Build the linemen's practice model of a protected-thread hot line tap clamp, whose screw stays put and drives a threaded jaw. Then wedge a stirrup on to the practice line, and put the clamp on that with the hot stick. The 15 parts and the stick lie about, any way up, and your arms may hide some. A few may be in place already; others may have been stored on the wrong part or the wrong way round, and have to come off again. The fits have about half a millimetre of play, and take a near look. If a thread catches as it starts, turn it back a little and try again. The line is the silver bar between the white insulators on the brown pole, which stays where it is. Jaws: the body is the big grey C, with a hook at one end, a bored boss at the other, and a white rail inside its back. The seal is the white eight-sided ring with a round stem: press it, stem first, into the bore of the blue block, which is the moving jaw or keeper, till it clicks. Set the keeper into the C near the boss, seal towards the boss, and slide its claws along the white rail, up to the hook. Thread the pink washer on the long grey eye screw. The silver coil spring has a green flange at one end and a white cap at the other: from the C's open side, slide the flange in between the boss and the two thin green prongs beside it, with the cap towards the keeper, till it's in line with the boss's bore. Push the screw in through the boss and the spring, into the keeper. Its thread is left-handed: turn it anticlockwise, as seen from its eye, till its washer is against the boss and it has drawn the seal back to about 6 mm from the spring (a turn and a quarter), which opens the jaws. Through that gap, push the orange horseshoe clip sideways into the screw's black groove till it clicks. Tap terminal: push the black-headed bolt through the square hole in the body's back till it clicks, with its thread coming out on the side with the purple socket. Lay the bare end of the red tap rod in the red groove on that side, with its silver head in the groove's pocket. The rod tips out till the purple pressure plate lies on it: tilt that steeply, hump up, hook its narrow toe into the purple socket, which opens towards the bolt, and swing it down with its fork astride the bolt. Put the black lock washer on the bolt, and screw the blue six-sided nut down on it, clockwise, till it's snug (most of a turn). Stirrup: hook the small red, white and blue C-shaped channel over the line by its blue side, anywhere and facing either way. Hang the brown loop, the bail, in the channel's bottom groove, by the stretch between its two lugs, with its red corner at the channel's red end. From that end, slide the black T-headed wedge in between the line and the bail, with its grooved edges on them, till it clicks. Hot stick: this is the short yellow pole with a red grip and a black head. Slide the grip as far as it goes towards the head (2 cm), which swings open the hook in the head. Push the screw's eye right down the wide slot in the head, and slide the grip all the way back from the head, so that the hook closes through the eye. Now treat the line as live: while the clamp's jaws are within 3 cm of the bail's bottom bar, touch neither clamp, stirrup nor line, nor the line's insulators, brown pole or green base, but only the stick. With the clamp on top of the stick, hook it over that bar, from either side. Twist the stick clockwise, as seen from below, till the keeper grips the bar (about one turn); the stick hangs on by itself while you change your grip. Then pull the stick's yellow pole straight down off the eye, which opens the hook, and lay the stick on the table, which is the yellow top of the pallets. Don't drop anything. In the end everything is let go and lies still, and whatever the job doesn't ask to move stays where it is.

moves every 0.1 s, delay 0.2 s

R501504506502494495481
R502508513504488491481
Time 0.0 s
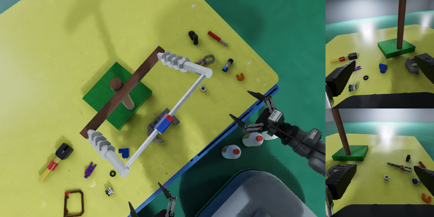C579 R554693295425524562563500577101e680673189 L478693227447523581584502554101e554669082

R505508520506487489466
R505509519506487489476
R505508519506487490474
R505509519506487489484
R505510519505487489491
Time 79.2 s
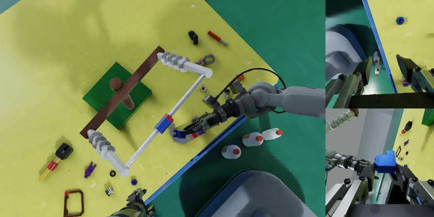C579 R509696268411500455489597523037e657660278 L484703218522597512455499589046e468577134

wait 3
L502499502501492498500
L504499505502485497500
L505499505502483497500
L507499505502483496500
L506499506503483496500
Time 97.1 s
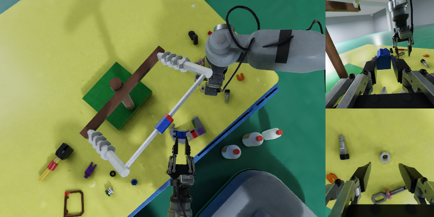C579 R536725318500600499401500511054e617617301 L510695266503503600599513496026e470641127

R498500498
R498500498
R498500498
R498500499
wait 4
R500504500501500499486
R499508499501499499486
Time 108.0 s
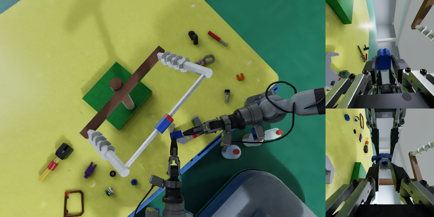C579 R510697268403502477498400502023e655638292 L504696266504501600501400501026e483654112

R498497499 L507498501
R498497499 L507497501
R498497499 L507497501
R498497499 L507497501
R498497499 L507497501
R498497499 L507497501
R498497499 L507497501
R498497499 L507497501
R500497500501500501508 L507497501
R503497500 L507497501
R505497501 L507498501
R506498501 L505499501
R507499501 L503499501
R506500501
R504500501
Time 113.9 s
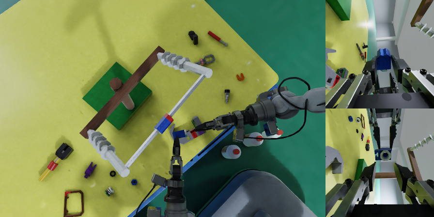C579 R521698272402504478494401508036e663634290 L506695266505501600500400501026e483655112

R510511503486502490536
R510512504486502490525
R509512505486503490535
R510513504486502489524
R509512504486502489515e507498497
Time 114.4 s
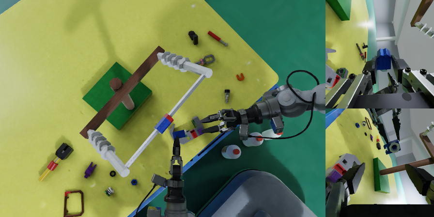C579 R526703274403517480477409535080e667630289 L507695266505501600500400501026e483655112

R508512506486503490505e506500497
R508512506486503490500
R509514506486502490500
R508513508487502490500
R509515507487503489500
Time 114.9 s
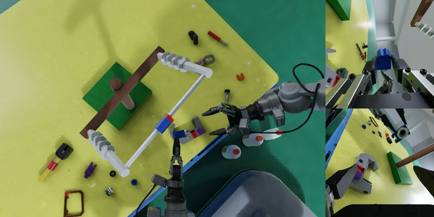C579 R529709276407529478463428559099e668629289 L507695266505501600500400501026e483655112

R508514506486503489500
R509515506486502489500
R508515507487502490500
R507514506487503490500e498505500
R507515505486503489500e497506500
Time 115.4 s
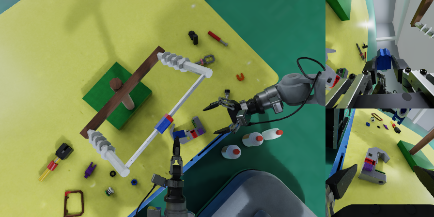C579 R533715280412540473455455577099e667628289 L506695266505501600500400501026e483655112

R507514506486503490500
R506515506486502490500
R506515506487502490500
R504510505493501494500
R501509502496501496500
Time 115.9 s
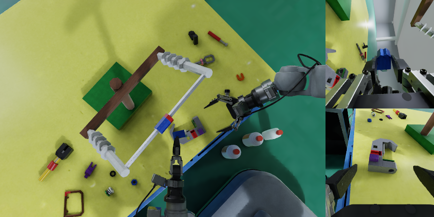C579 R536722282419547465454486588099e664630290 L506695266505501600500400501026e483655112

R499509499496501496500
R499509497497500497500
R499509498497500498500
R499509498497500497500
R500510498497501497500
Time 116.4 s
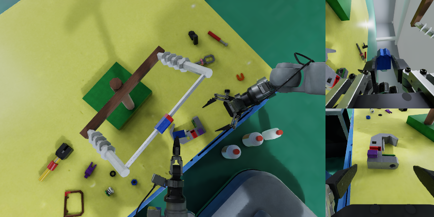C579 R535726283421549462455496589099e661632291 L506695266505501600500400501026e483655112

R501507498498500498500
R502505498
R502503499
R502502499
R502502498
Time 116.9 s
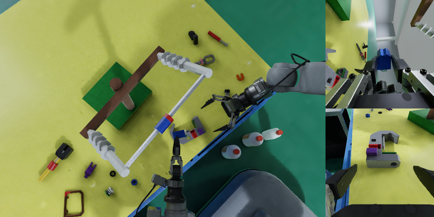C579 R534728283423550461455500589099e659633292 L506695266505501600500400501026e483655112

R502502498
R501501499
R501501499
R501501499
R501501499
R501501499
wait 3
R497502498499500500491
R494504496499500500491
R492507494500500500493
R492508495
R496506497
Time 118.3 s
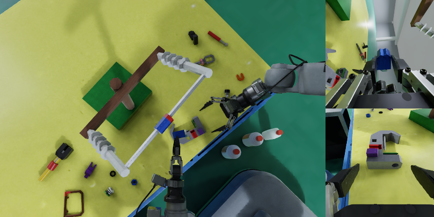C579 R533729281423550460455501589092e657634292 L506695266505501600500400501026e483655112

R496506498
R496506498
R495506496
R497505498
R497505498
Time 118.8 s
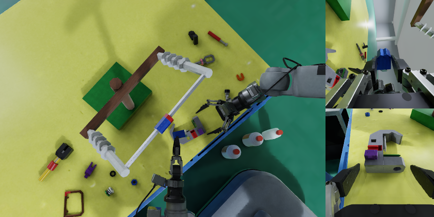C579 R530732279423550461455501589091e655636292 L506695266505501600500400501026e483655112

R497505498
R497505498
R498504499
R500503500
hold
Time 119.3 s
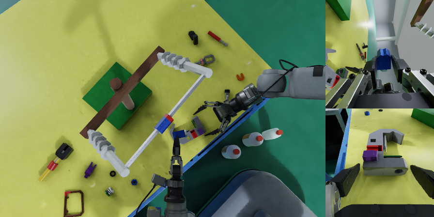C579 R528733278423550460455501589091e653638292 L506695266505501600500400501026e483655112

hold
R501501500500500500460
R500500500500500500460
R500500500500500500460
R500500500500500500460
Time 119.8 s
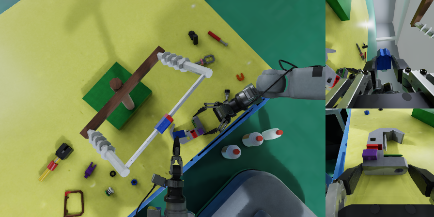C579 R528734278423550461455501589077e653638292 L506695266505501600500400501026e483655112

R500500500500500500460
R500500500500500500460
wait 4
L500500500499500508490
L500499499498500516490
L501499499497501517490
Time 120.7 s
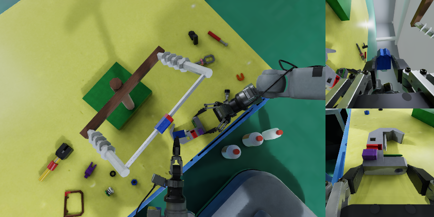C579 R528734279423550461455501589074e653638292 L506695266505501600503400501026e483654112

L503499499497501517490
L502498499498501518490
L503499499498502517490
L502500499497502517490
L502499499497502518490
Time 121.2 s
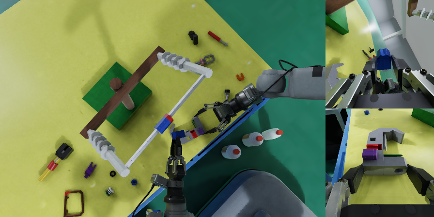C579 R528734279423550461455501589074e653638292 L506694266505507600535406505026e480651112

L502499499497503518490
L502499499497503517490e498495498
L501499499498502517490e499496497
L501498499498502517490
L501498499497503518490
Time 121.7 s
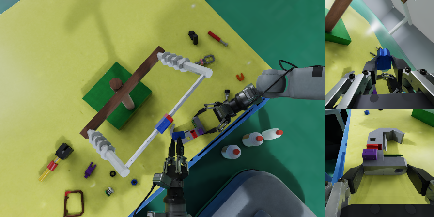C579 R528734279423550461455501589074e653638292 L506694265505514599564424507026e478646112

L502499499497504518490
R500487500 L502499499497504517490
R499473499 L502500499497504517490
R494466498504493500490 L502499499498504517490
R489465496506486501490 L502500499497504517490
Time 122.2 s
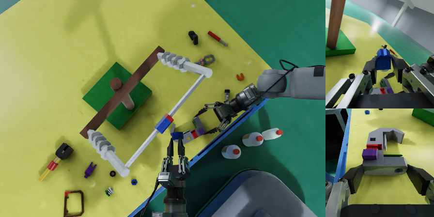C579 R529732278424551461455501589074e653637293 L506693265505520598586450506026e476643112

R486466498507485501490 L502500499497505517490
R486469499508485500490 L502498499497505517490
R485470499508485501490 L500500499497505517490e500497497
R484470499508486501490e483494506 L502499499498505517490e500498497
R485471498508486500490e482494506 L500498499498505517490
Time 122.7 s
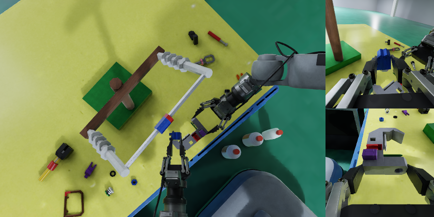C579 R526718275436557449434494575074e649630296 L506693265505526596598481500026e474639113

R484469497508485501490 L501498499497506517490
R485470498508485501490 L500499499497505516490
R487474499507488500490 L501499499498505514490
R489481500504492500490 L502500499498504510490
R491484500503493501490 L501501499498503508490
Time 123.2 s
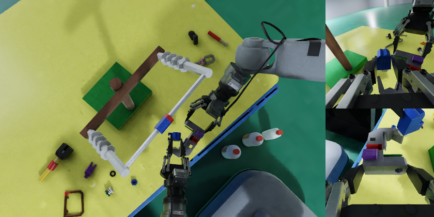C579 R520706273452566442417486553074e639626299 L506692265505532595599511491026e473637112

R493486500504493501490 L501501499499503508490
R493486500504494500490 L501501499499503507490
R494487499503495500490 L502502499498502505490
R495490500502496501490 L501501499499502505490
R495492500501497501490 L502501499499502504490
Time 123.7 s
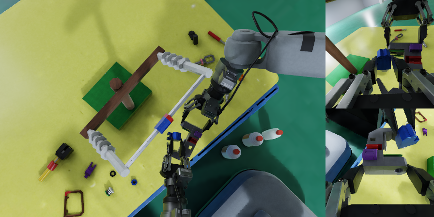C579 R517700272460570441410484541074e632623300 L506691265505535594596526485026e473635113

R496494500 L501502498498504509490
R497495501 L502501499498506515490
R499496501 L501500499497507516490
R498496501 L502500499497508516490
R498496501 L500498499497508517490
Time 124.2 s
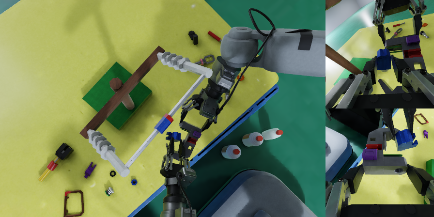C579 R516698272462571440409483538074e629622301 L506691264505538592588542478026e472634113

R498496501 L501500498497507516490e499498501
R498496500 L501499499498508516490e499498501
R498496500 L501499500498508516490
R499498500 L499498500497508516490
R499498500 L502499499497508515490
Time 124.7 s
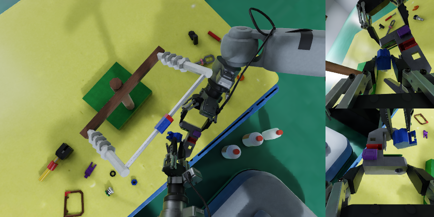C579 R516698272462571441409483538074e629622301 L506690264506544590567565464026e471631114

R499498500 L501499500499505509490
R499498500 L502501499
R499498500 L501502499
R499498500 L501502499
L501502499
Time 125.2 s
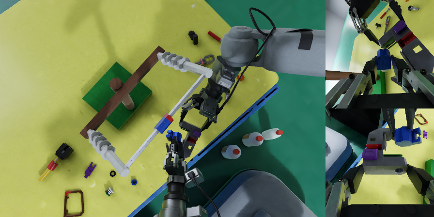C579 R516698272462571441409483538074e629622301 L506689264506547588552574457026e470629116

L501502499
L501502499
L501502499
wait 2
L500500500499504507490
L500499500498507513490
L500498500497508515490
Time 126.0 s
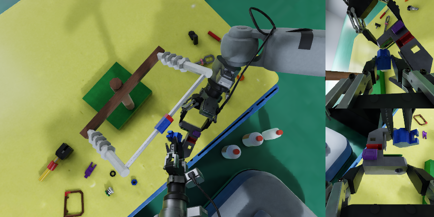C579 R516697272461571440409482538074e629621301 L506690264506548588549575456026e469628116

L501498500497509515490
L500497500498510515490
L500497500498510515490
L501498500498510515490
L502497501498510515490
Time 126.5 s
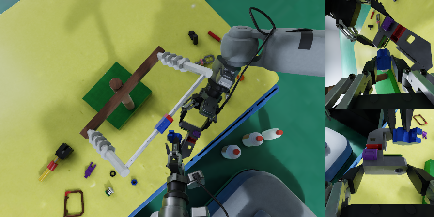C579 R516697272461571440409482538074e629621301 L506690263506554584519582446026e468625118

L501498500497510515490
L501497500497511514490
L501497501498511514490
L499497501498510514490
L500499500498511514490
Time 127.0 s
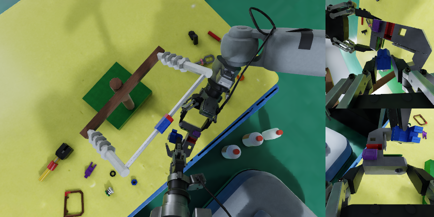C579 R516697272461571440409482538074e629621301 L506689263506560580485580442026e466621122

L500498500498511514490e498498506
L500498500497511514490e498499506
L500495502498511514490
Re499495501 L500495502499512513490
Re499494501 L500497501498512513490
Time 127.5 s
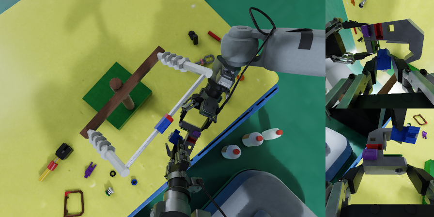C579 R516697272461571440409482538074e629621301 L506689262506565576453568445026e465618125

L498499500497511513490
R501502499 L499497501498512513490
R500502499 L499498501498512513490
L499499500497512513490
L498498500497513513490
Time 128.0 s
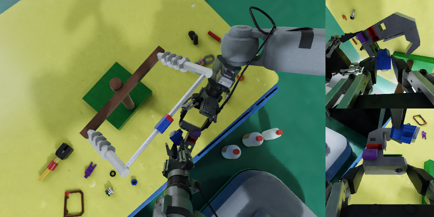C579 R516697273461570441409482538074e629620301 L506687262507570572426552457026e464615129

L498497501498513513490
L498498501498512512490
L500498501498513512490
L499498501498513512490
L499498500497513511490e499496508
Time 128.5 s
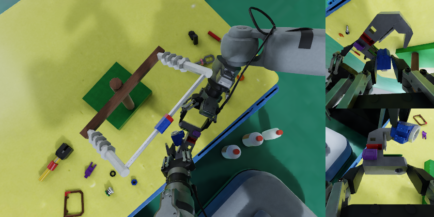C579 R516697272461570440409482538074e629620301 L506686261506575566408530475026e463611133

L499498500497513511490
L498496503499513511490
L499495503499514511490
L499498500497514511490e500478512
L499498501497514511490e500473514
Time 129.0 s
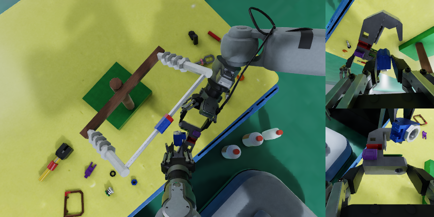C579 R516697272461571440409482538074e629620301 L506686261506579561400508499026e462607137

L497498500497514512490
L497498500497514511490
L499498500498514510490
L498502502499509507490e504473512
L499506502499505503490e504471514
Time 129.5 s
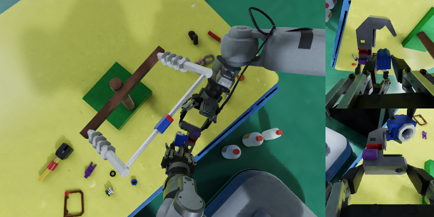C579 R516697272461571440409482538074e629620301 L506685261505583556404488527026e463598142

L496507501498504503490
L496507502499503503490
L499507503499503503490
L500505502e506478513
L500503501e505479509
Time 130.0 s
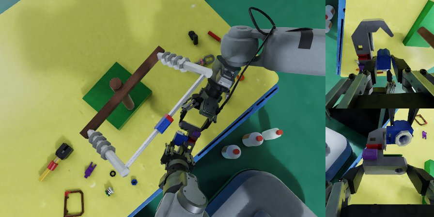C579 R516697272461571440409482538074e629620301 L506687262505584554409482536026e464590147

L496500500
hold
hold
hold
L500503503501500499490
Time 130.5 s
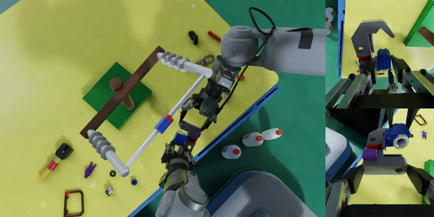C579 R516697272461571440409482538074e629620301 L506688262505585553409481537026e465585151

L500507504
L500511502e503491511
L501512502e505487514
L499510501
L499509501
L500507502
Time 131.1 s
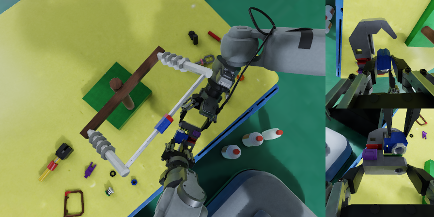C579 R516697272461571440409482538074e629620301 L506692264506584554409482537026e466583154

L500508502e504492510
L500508502e504491511
L498507501
L498504501
hold
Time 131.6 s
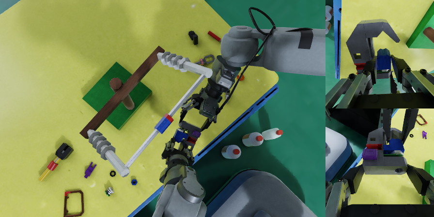C579 R516697272461571440409482538074e629620301 L506695265506584554409482537026e467582158

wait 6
L500500499
L500501498501500500490
L501501498
L501502497501500499490
L500501496
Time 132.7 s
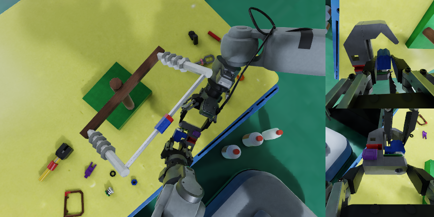C579 R516697272461571440409482538074e629620301 L506696265505584555409481537026e467582158

L499502494e502494498
L500501494e502493500
L498501495
L498501494
L497502492
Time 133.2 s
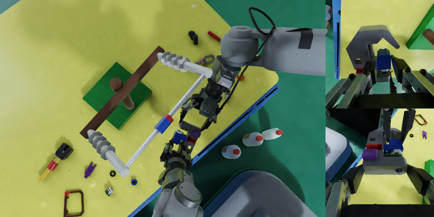C579 R516697272462571440409482538074e629620301 L506697263506583556409482537026e467581157

L498501494
L498501495
L497501494
L498501495
L500500498
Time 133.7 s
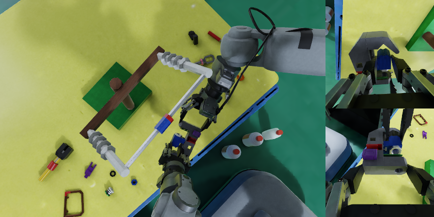C579 R516697272461571441409482538074e629620301 L504698261506583555409482537026e467581155

hold
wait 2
L500500499500500501514
L500500499500500501505
L500500500
hold
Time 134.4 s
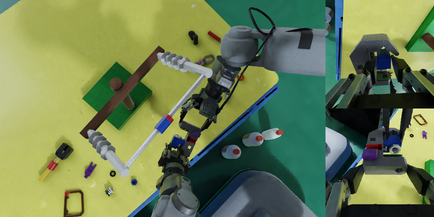C579 R516697272462571440409483538074e629620301 L504698260505583556409481537029e467581154

hold
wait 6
L498488491
L495476482
L492481482500492497500
L489492486499485495500
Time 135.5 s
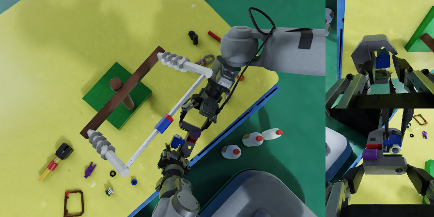C579 R516697272462571440409483538074e629620301 L503695258505583555409481537031e467580151

L489499488498484495513
L488498492499484495513
L487500492499484495519
L487502491499484495512e500500494
L487502492499484494510e500500495
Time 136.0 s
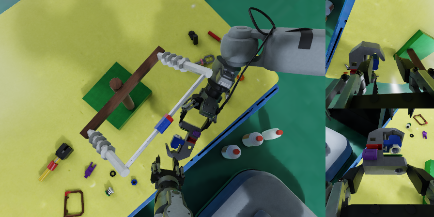C579 R516697272462571440409483538074e629620301 L496692250497585553401490511043e467580142

L485503491498483495505
L483504491498482495500
L485504492499483495500
L484504493499483495500
L485504493498483495500
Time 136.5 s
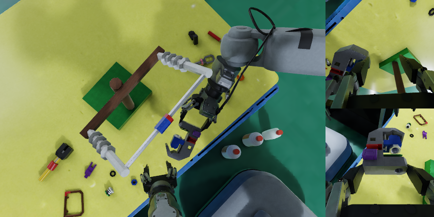C579 R516697272462571440409483538074e629620301 L489694245490587548402500480056e467581139

L484504494499483495500
L484504494499484495500e497511494
L484505492498483495500e497511495
L485505494499483495500
L485506494499483495500
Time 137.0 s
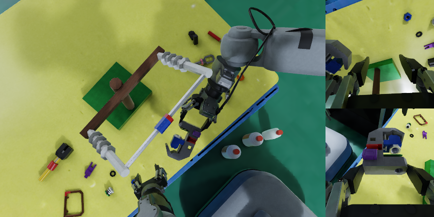C579 R516697272462571440409483538074e629620301 L481697240485590540414507450056e466583137

L484507492499482495500
L484507493499483496500
L485508493498483495500
L485508493498483495500
L484508493498483495500
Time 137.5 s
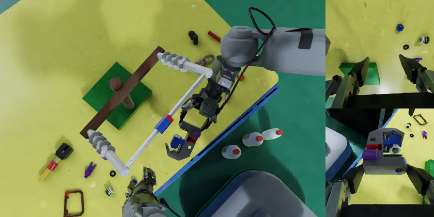C579 R516697272462571440409483538074e629620301 L473700236482593532435513425056e465586137

L485509493498483495500e497512498
L484509493499482496500e497513498
L486510493499482495500
L487510493498483495500
L485510493498483495500
